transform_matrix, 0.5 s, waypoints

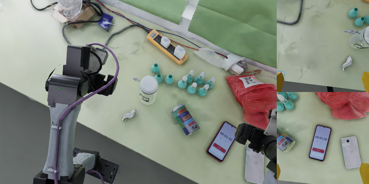R 279 -273 292, 45 3 -89, 1 -100 -2, 93. L 276 279 312, 51 3 -86, 2 -100 -2, 93. Camera 36 39 1049, 31 12 -94, 36 -93 0
right matrix: 0.893 0.008 0.451 0.279 -0.004 -1.000 0.025 -0.273 0.451 -0.024 -0.892 0.292; gripper: 0.093
left matrix: 0.863 0.025 0.505 0.276 0.013 -1.000 0.026 0.279 0.506 -0.016 -0.863 0.312; gripper: 0.093

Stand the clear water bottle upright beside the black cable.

left matrix: 0.753 0.229 0.617 0.283 0.169 -0.973 0.154 0.247 0.636 -0.012 -0.772 0.299
